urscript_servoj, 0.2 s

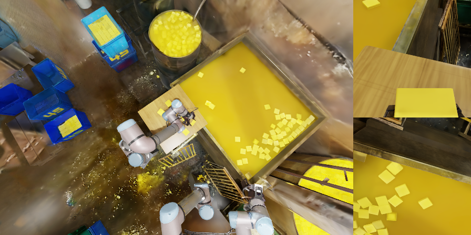R joints 44 -127 110 -94 -69 -40, 375 -409 1071, 49 0 -87, 2 100 1, 88. L joints 72 -66 111 -147 -130 -108, 549 134 744, -5 -65 -76, -100 6 1, 56. Camera 323 160 2077, 13 9 -99, 57 -82 0
servoj([0.7699, -2.2150, 1.9239, -1.6449, -1.2122, -0.6978]) # right
rq_move(0) # right
servoj([1.2577, -1.1522, 1.9401, -2.5664, -2.2633, -1.8895]) # left
rq_move(92) # left

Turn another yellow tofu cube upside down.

servoj([1.1565, -1.2183, 1.8930, -2.4120, -2.0055, -1.9526]) # left
rq_move(62) # left
